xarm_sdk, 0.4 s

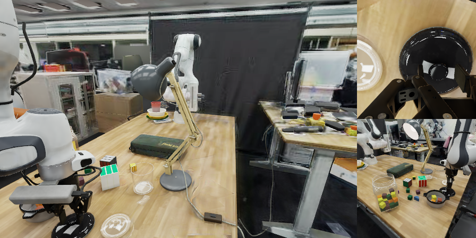R 356 12 36, 0 0 -100, -50 87 0, 48. Camera 144 -467 493, 84 46 -30, 48 -88 2
arm.set_servo_cartesian([355.6, 11.5, 36.4, -179.7, 0.1, -150.0])
arm.set_gripper_position(461)

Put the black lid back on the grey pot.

arm.set_servo_cartesian([357.1, 11.6, 34.4, -179.7, 0.2, -149.9])
arm.set_gripper_position(424)
